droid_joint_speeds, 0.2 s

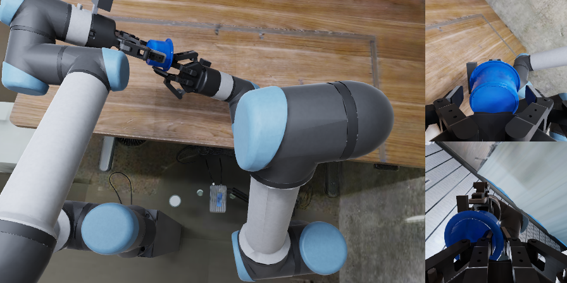R joints -169 -64 131 -151 34 37, 382 169 319, -9 83 56, -76 31 -58, 9. L joints -181 -103 121 -119 -145 32, 402 178 348, 10 -82 -56, -66 -48 59, 85. Camera -11 17 969, 31 1 -95, 9 -100 1

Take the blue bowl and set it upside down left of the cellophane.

[-0.01, 0.01, 0.01, -0.01, 0.00, 0.00, 1.00, 0.00, 0.00, 0.00, 0.00, 0.00, 0.00, 0.47]
